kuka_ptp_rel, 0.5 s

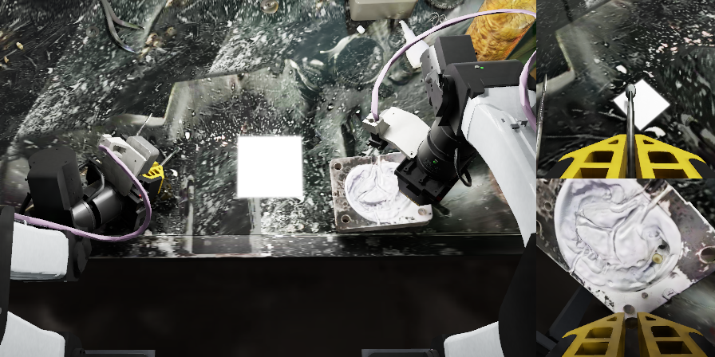R joints 4 93 65 -68 -4 -44, 251 -222 95, -12 5 -99, 73 -67 -12, 8. L joints 1 97 14 42 34 24, 303 160 22, 63 -56 -54, -65 -76 3, 5. Camera 8 -9 861, 32 -1 -95, 0 -100 0

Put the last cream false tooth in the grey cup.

R: PTP_REL {A1 -7.70, A2 8.94, A3 10.33, A4 -0.30, A5 1.86, A6 -5.68}
R: GRIP(4.3)
L: PTP_REL {A1 0.00, A2 4.09, A3 -0.15, A4 4.21, A5 0.01, A6 -0.03}
L: GRIP(0.0)
